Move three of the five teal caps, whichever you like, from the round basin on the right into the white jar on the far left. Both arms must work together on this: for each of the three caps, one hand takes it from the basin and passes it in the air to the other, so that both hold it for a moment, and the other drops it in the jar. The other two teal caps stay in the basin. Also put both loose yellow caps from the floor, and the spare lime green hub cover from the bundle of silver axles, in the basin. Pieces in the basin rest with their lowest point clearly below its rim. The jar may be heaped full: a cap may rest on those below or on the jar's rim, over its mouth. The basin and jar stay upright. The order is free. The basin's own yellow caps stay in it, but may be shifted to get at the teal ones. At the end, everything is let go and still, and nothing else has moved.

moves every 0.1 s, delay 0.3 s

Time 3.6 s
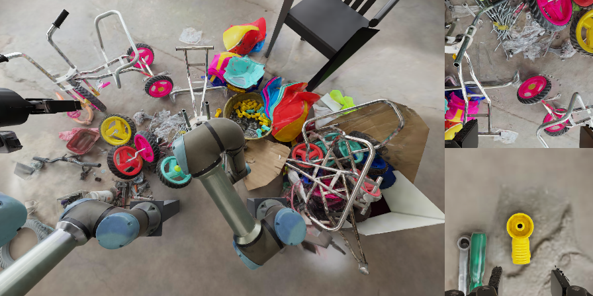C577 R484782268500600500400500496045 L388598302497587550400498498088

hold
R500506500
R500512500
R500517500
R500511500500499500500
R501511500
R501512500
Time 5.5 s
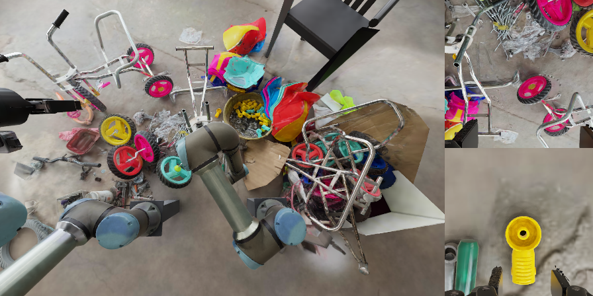C577 R484801267500600500400500493045 L388598302497587550400498498088

R500511501
R501511500
R501510500
R501509500
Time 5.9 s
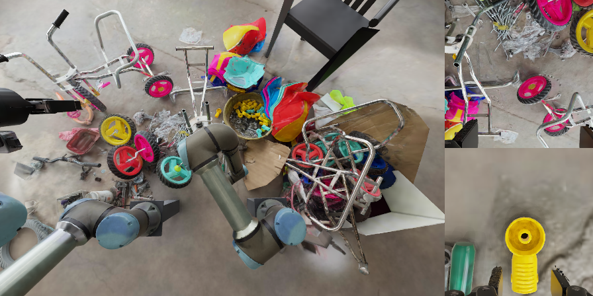C577 R484806267501600499400500492045 L388598302497587550400498498088

R500507501501499501500
R500507501
R500506501
R500506501
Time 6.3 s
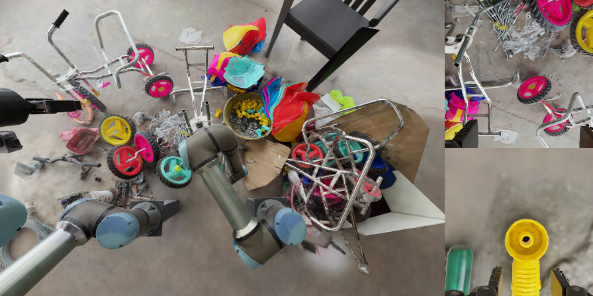C577 R485809267500600500400500492045 L388598302497587550400498498088

R500504501
R500504500
R500503500
R500504500
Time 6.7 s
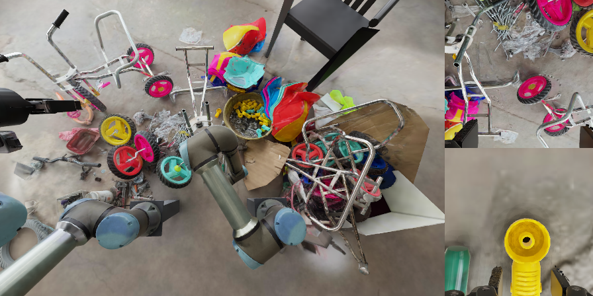C577 R484811267500600500400500491045 L388598302497587550400498498088

R500504501
R500504501
R500503501
R500503500
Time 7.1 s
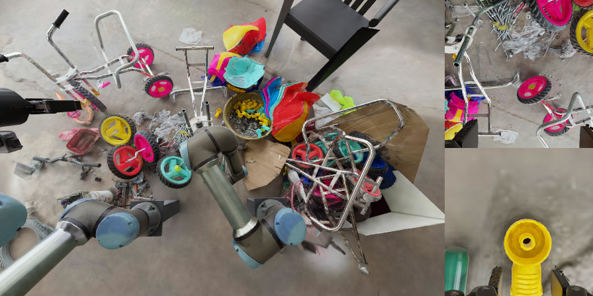C577 R484812267500600500400500491045 L388598302497587550400498498087

R500503500
R500503500
R500502501
R500503501
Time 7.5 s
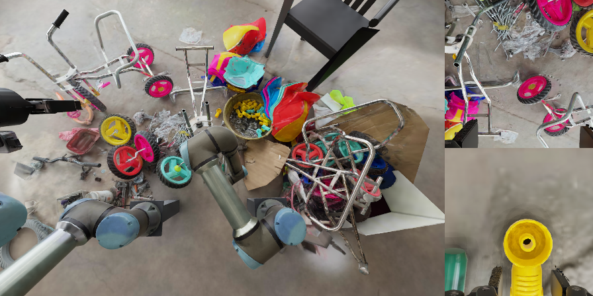C577 R485813267500600500400500491045 L388598302497587550400498498087

R500503501
R500503500
R501503500
R500503500
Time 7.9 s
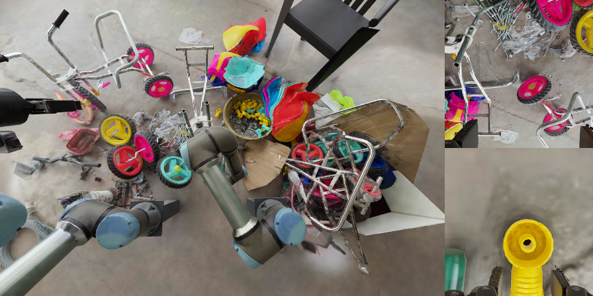C577 R484814268500600500400500491045 L388598302497587550400498498087

R500502501500500500460
R500500501500500500460
R500500500500500500460
R500500501500500500473
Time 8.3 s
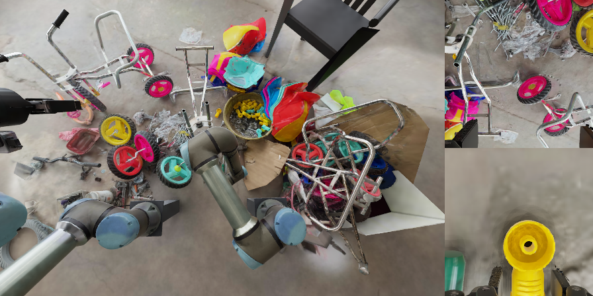C577 R484815268500600500400500491044 L388598302497587550400498498087

R500500501500500500473
R500500501500500500473
hold
hold
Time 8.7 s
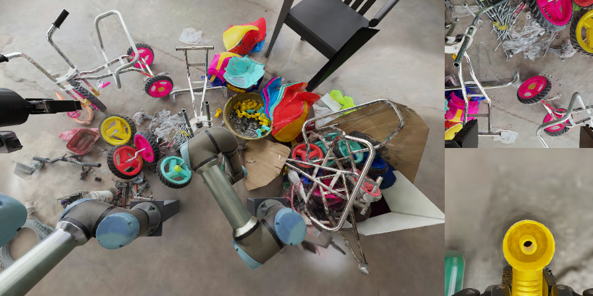C577 R485815267500600500400500491026 L388598302497587550400498498087

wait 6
R500488501
R501476502
R506459510500506500490
R511452518500513500490
R518442530499521500490
R521439536499523500490
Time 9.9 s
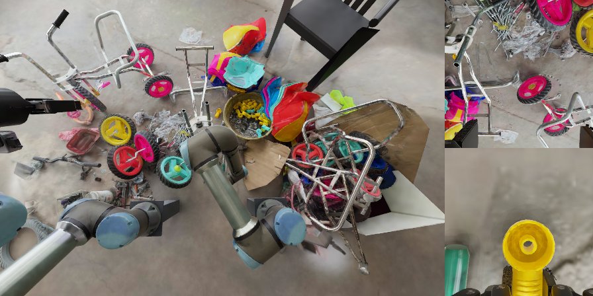C577 R485808269500600500400500492026 L388598302497587550400498498087

R525440543500525500490
R527443546500525499490
R531450552500526499490
R532455555500526500490
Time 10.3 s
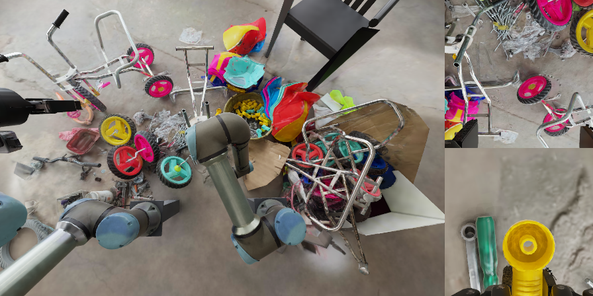C577 R492787281500600500402500520026 L388598302497587550400498498087

R535464559500527500490
R536469562500527500490
R537478566500526500490
R538484566500525500490
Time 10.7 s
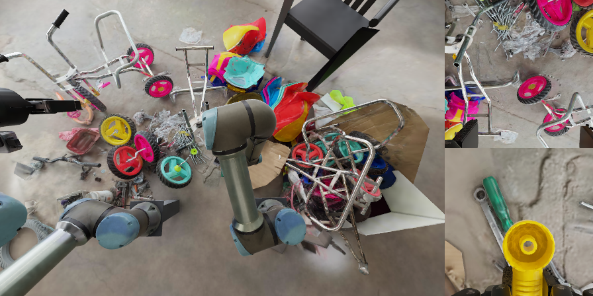C577 R503770301500600500414500550026 L388598302497587550400498498087

R539491568500525500490
R539495568500525500490
R539501568500524500490
R539505566499525500490
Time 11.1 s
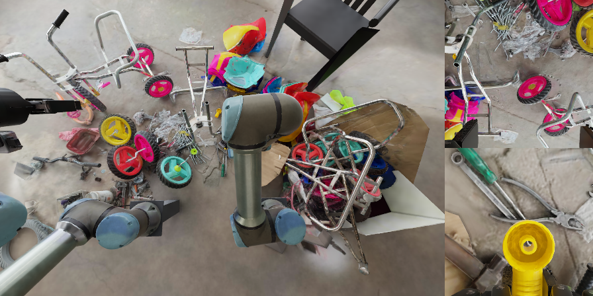C577 R517764325500600500434500575026 L388598302497587550400498498087

R535516560499526500490
R531524554500526500490
R524538541500525500490
R520545533500525500490
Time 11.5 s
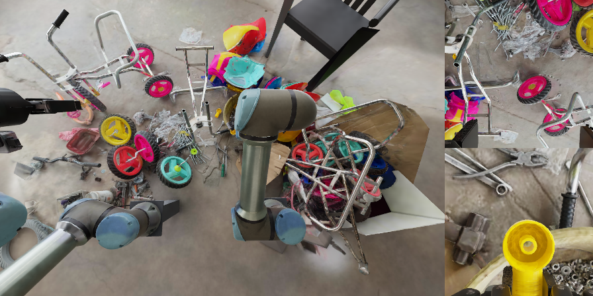C577 R531764350500600500461500592026 L388598302497587550400498498087

R513561520499526500490
R509571513499526500490
R504571504499523500490
R501563500500519500490
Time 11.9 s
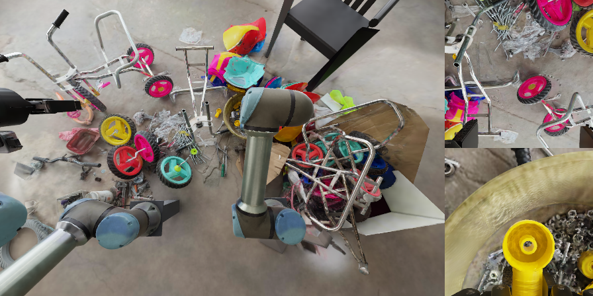C577 R539779364500600501491500600026 L388598302497587550400498498087

R500547498500514500490
R499536498500510501490
R500518498499505501519
R499508498499502500519
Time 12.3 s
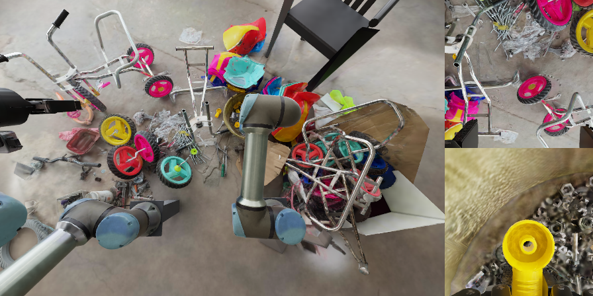C577 R540802365500600500517500599026 L388598302497587550400498498087

R500502498499500500519
R499501498500500500512
R499501498
R499501498
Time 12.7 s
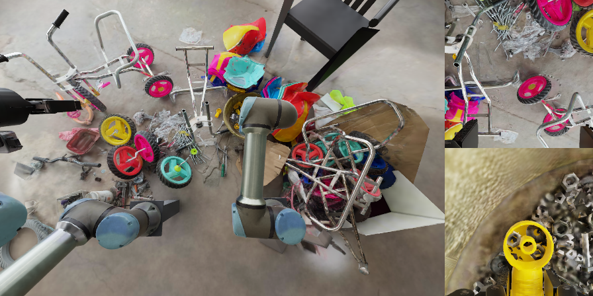C577 R540807365500600500521500598045 L388598302497587550400498498087

hold
hold
hold
hold
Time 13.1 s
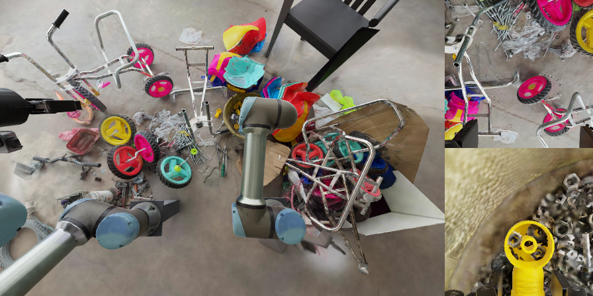C577 R540807365500600500521500598045 L388598302497587550400498498087

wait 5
R504490499499502496500
R508480499497505493500
R516462499495509487500
R522451501495512483500
R533447500495515478500
R542450500495516476500
R555462499495517475500
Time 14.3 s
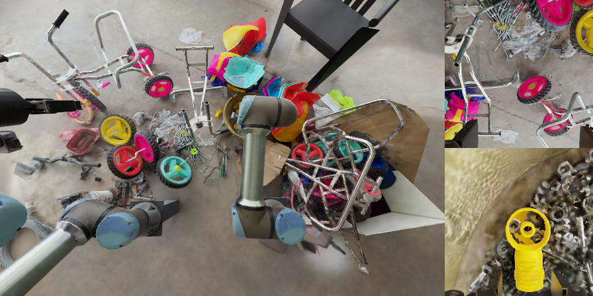C577 R544797364513599494530502595045 L388598302497587550400498498087

R563471499496516474500
R564483498498514476500
R561489497499512478500
R546494497500509484500
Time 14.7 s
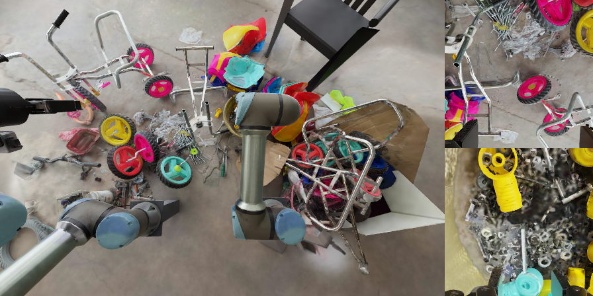C577 R562782363540590482549495587045 L388598302497587550400498498087

R536496498500506488500
R518498499500503494500
R509499500
hold
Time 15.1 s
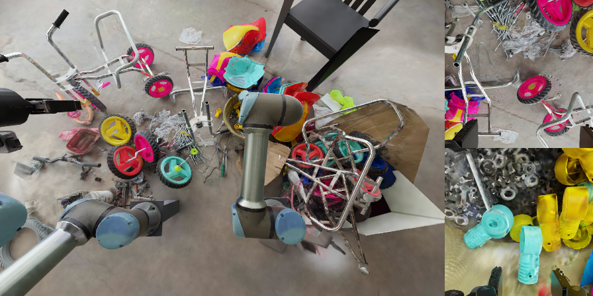C577 R579779362556579476557484581045 L388598302497587550400498498087

hold
hold
R504504499
R507509497
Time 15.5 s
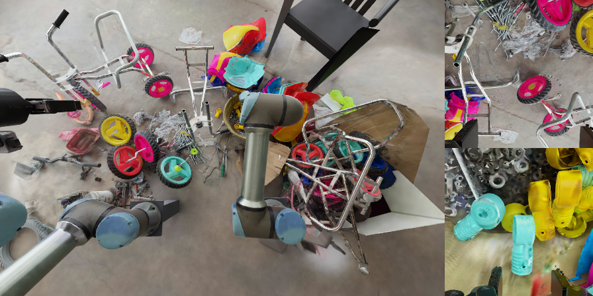C577 R582779362558578475557483580045 L388598302497587550400498498087

R509513496
R506509497
R506509498500501500500
R507510497
R509513496
R508512496
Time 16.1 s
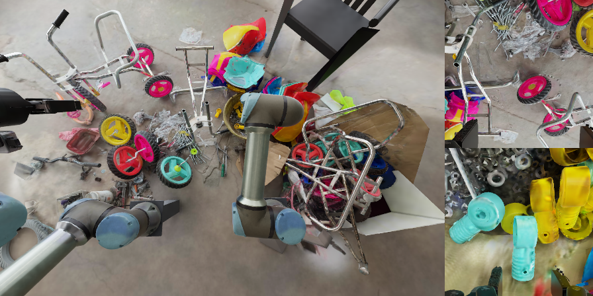C577 R584783361558578475558483580045 L388598302497587550400498498087

R508510497
R507509498
R506508498
R505508498
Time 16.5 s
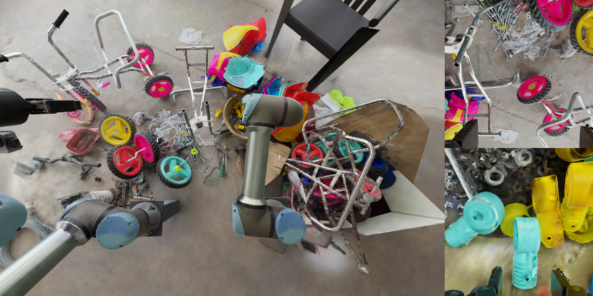C577 R587787359558578475558483579045 L388598302497587550400498498087

R505507498500501500500
R505506498
R505505498
R504505498
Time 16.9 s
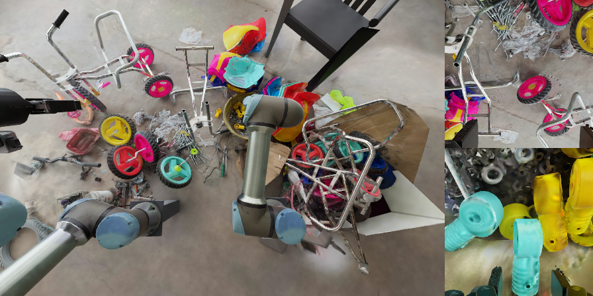C577 R589790359558578475558483579045 L388598302497587550400498498087

R504505498
R503504499
R503504499
R503503499
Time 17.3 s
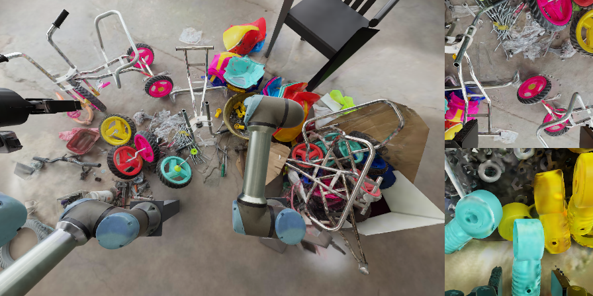C577 R590792358557578474559483579045 L388598302497587550400498498087

R503503499
R503502499
R502503499
R502502500
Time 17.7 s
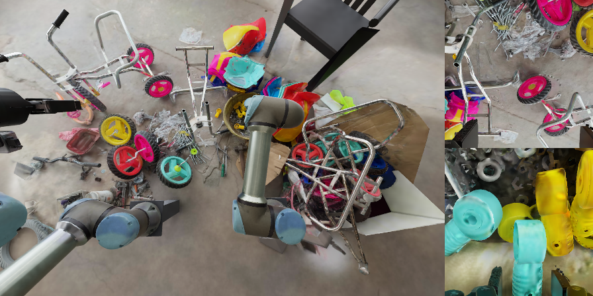C577 R591793358557578474559483579045 L388598302497587550400498498087

R502503500
R502502500
R502502499
R502502499
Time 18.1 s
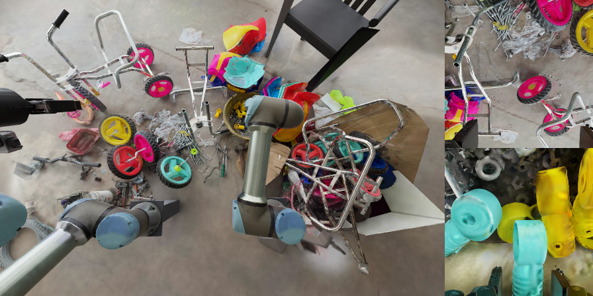C577 R592794357557578474559483579045 L388598302497587550400498498087

R502502499
R502503499
R502502500
R502502499
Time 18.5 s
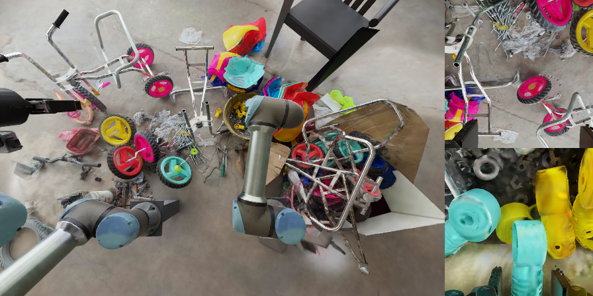C577 R592795357557578474559483579045 L388598302497587550400498498087

R502501500
R501501500500500500460
R501501500500500500460
R501500500500500500460
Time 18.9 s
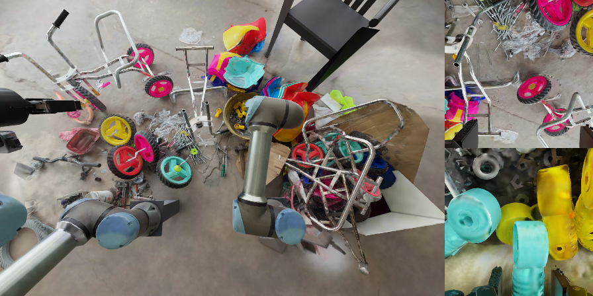C577 R593795357558578474559483579045 L388598302497587550400498498087

R501500500500500500473
R500500500500500500474
R500500500500500500474
hold
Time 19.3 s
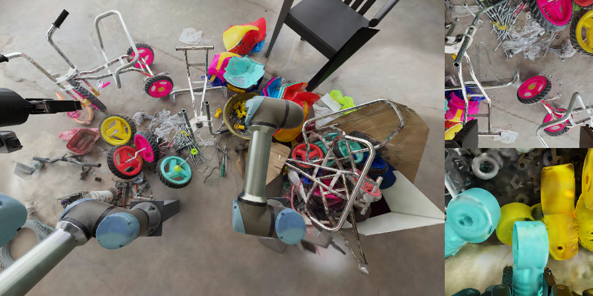C577 R593795357557578474559483579026 L388598302497587550400498498087

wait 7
R494491503 L504506500499500499500
R487482505 L508512501499500498500
R474466507 L517525501498501496500
R466457506 L522533502497501494500
R458452495498496512490 L531546502496501492500
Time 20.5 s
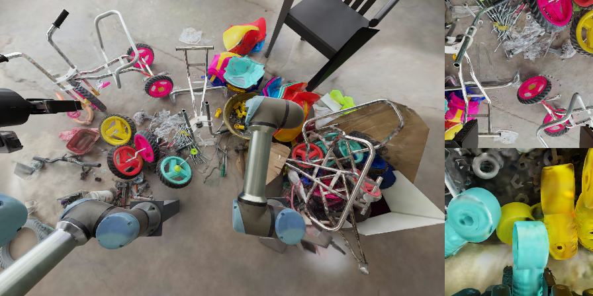C577 R591793357558578474559483579026 L389600302498587549400499498087

R455453484497492523490 L536554503495501490500
R449454471497488532490 L541562503495501489500
R447456465498488532490 L542563504494501489500
R442461462499487532490 L542564503494501489500
